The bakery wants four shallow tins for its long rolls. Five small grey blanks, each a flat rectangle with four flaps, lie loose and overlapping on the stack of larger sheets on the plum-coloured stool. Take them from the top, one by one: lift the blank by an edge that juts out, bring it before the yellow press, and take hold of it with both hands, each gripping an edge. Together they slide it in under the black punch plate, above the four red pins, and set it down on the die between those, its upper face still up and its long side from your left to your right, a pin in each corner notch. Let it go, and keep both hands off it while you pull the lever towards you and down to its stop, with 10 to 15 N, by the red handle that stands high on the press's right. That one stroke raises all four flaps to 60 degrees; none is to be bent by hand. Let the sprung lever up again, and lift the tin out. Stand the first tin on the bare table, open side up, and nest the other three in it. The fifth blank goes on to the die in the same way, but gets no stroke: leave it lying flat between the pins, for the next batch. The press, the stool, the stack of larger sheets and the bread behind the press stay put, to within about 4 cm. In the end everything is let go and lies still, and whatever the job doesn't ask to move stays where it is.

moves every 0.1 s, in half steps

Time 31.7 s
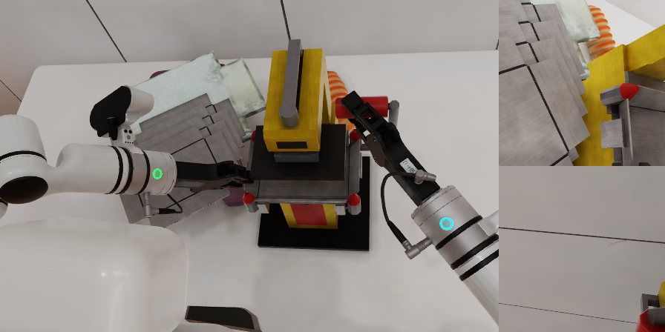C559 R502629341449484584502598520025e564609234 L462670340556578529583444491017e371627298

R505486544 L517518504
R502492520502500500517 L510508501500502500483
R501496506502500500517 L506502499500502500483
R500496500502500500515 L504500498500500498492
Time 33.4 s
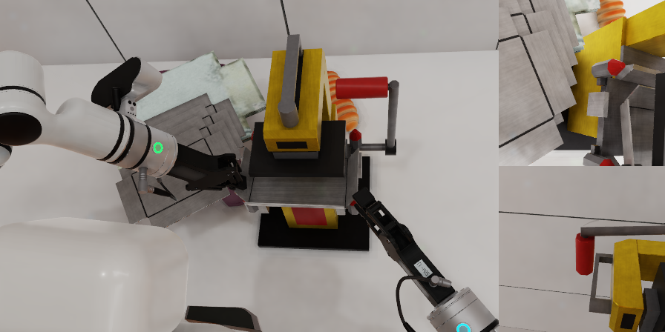C559 R501648313446489584502599514034e559610222 L462662332549587510587451502002e379617310

R466584399488498501500 L494480430484500500499
R469574411490498501500 L495482420486502500499
R472566421492498501500 L495482420488500499499
R482544446 L497488420494502499499
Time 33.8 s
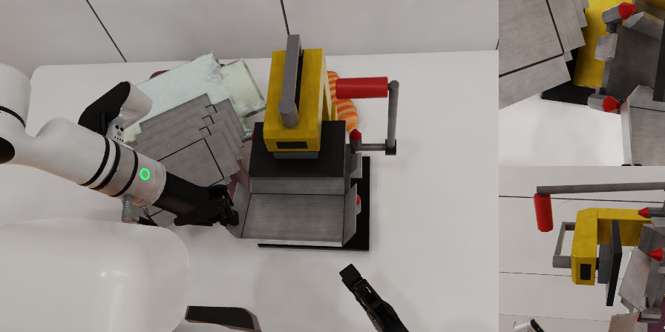C559 R496662296445494583502600508034e552616216 L461659316548588502588452508002e380617310

R488530465496498500500 L495492424
R494512487 L497496444
R497504494 L500496464
L502496484
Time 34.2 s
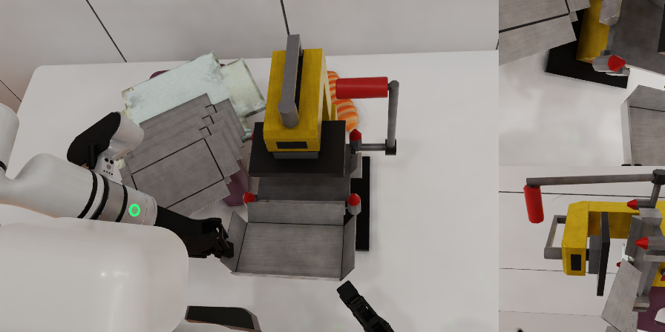C559 R495664294444495583502600507034e550617216 L459658306548588501588452507002e380619309

L503498494
L504498500
L504498500
L504498500
L504498500
L504496500
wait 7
L492512501
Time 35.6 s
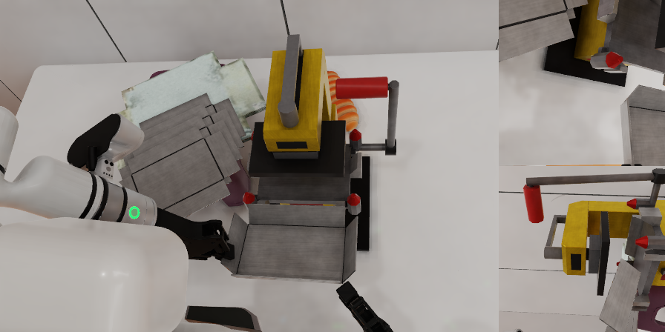C559 R494664293444495583502600507034e550617216 L460658306549587501587451506002e379620308

L482524502
L458554503502500500499
L442576505506502499499
L422594503506500501499
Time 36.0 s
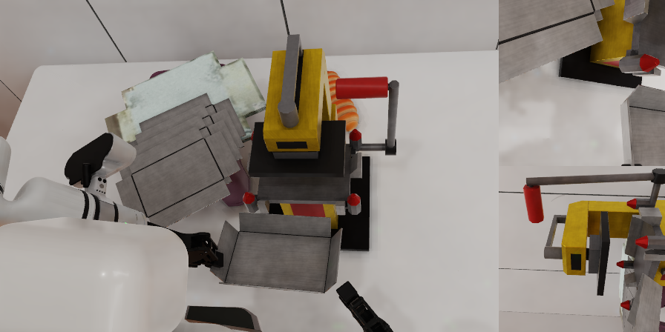C559 R494664293444495583502600507034e550617216 L452669307550587504587450501002e368625296

L416598506508498499499
L406596509514500498499
L399592512518502498499
L395590514520502496499
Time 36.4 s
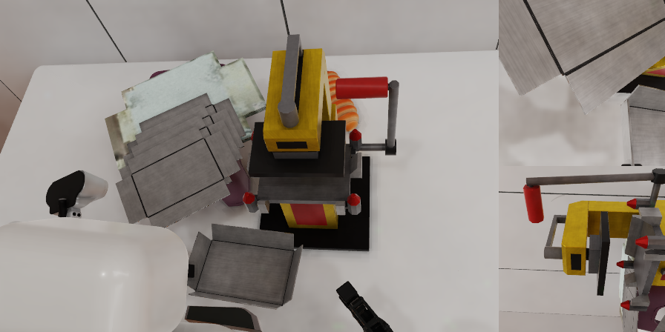C559 R494664293444495583502600507034e550617216 L436686310553584513585448488002e351627270

L393588517522502495499
L419588514516498498499
L445588513510496499499
L479568507e501502494
